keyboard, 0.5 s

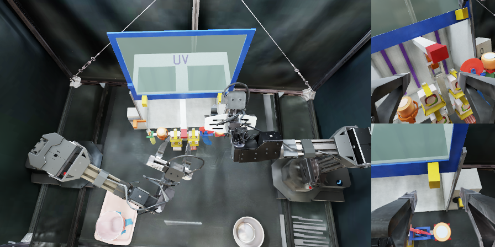R 132 665 343, -2 52 86, 100 1 1, 51. L -21 740 242, 31 5 95, 91 28 -31, 61. Camera 1000, 1 92 39, 100 -1 0

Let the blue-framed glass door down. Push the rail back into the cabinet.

L> d15 r4 s11 q10 l7
